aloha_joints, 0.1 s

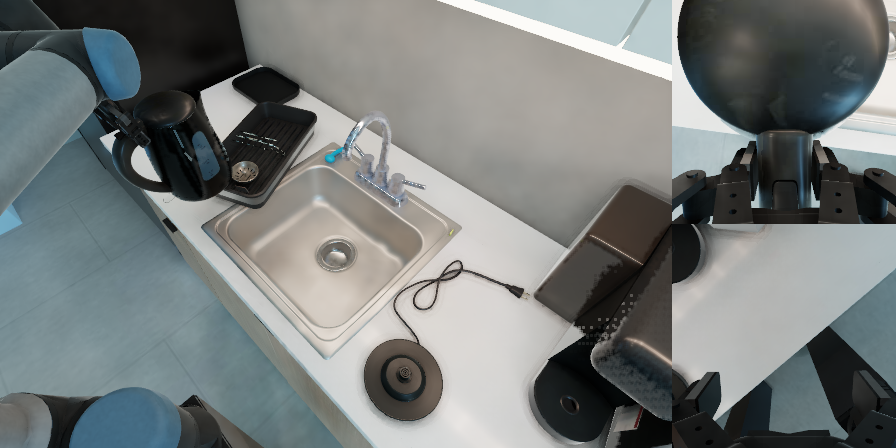R joints -204 -117 113 -87 -91 17, 327 -253 304, -1 -1 -100, -66 -75 1, 85. L joints -133 -98 104 -109 -101 38, 265 661 313, 28 3 -96, 14 -99 1, 31. Camera 150 -7 746, 43 45 -79, 71 -70 -1
[-2.325, -1.713, 1.817, -1.899, -1.755, 0.655, 0.36, -3.558, -2.039, 1.978, -1.511, -1.582, 0.300, 1.00]

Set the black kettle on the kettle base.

[-2.469, -1.836, 1.903, -1.869, -1.764, 0.676, 0.00, -3.558, -2.039, 1.978, -1.511, -1.582, 0.300, 1.00]
